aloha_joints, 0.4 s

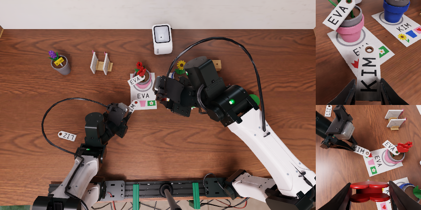R joints 35 83 86 -54 -19 -37, 275 7 303, 29 60 -74, 95 -25 17, 40. L joints -6 66 12 20 26 15, 286 146 100, 70 -51 -51, -58 -81 1, 27. Camera 32 51 926, 33 -3 -94, -2 -100 3
[-0.099, 1.151, 0.207, 0.353, 0.460, 0.267, 0.29, 0.603, 1.443, 1.495, -0.945, -0.340, -0.641, 0.44]

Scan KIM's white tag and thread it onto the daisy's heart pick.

[-0.305, 0.976, 0.305, 0.168, 0.340, 0.190, 0.00, 0.589, 1.418, 1.489, -0.924, -0.371, -0.628, 0.00]
